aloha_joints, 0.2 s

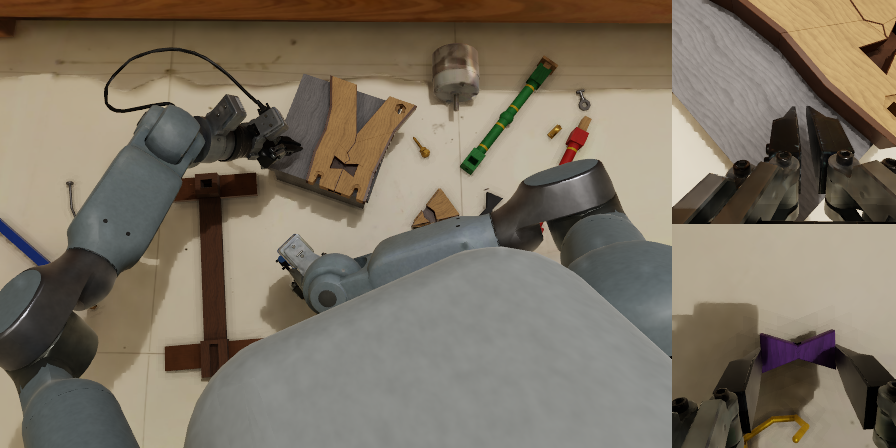R joints -37 65 -60 93 90 -21 61, 258 0 40, 24 8 -97, 34 -94 1, 47. L joints 16 -71 48 -53 -26 13 47, 478 -78 128, -5 -65 -76, -99 -7 12, 7. Camera 93 13 1203, 20 -9 -98, -41 -91 0
[0.272, -1.247, 0.835, -0.923, -0.449, 0.228, 0.824, 0.07, -0.650, 1.131, -1.045, 1.618, 1.562, -0.372, 1.061, 0.46]

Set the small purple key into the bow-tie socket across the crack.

[0.285, -1.179, 0.811, -1.024, -0.470, 0.229, 0.808, 0.33, -0.643, 1.063, -1.018, 1.760, 1.606, -0.382, 1.111, 0.01]
